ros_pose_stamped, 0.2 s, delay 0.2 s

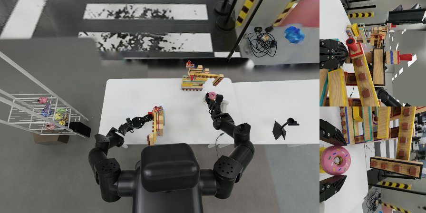R 635 -427 107, 88 -15 -46, -17 -99 0, 72. L 441 68 159, 42 -91 0, -91 -42 -1, 0. Camera 47 22 1337, 37 0 -93, -2 -100 -1
right_pose: {position: {x: 0.6352, y: -0.4268, z: 0.1065}, orientation: {x: 0.851, y: -0.074, z: 0.519, w: 0.043}}
right_gripper: {position: 0.0717}
left_pose: {position: {x: 0.4408, y: 0.0682, z: 0.1588}, orientation: {x: 0.595, y: -0.382, z: 0.597, w: 0.379}}
left_gripper: {position: 0.0000}

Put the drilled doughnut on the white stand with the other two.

right_pose: {position: {x: 0.6354, y: -0.4276, z: 0.0943}, orientation: {x: 0.851, y: -0.073, z: 0.519, w: 0.043}}
right_gripper: {position: 0.0311}
left_pose: {position: {x: 0.4407, y: 0.0680, z: 0.1587}, orientation: {x: 0.595, y: -0.382, z: 0.597, w: 0.379}}
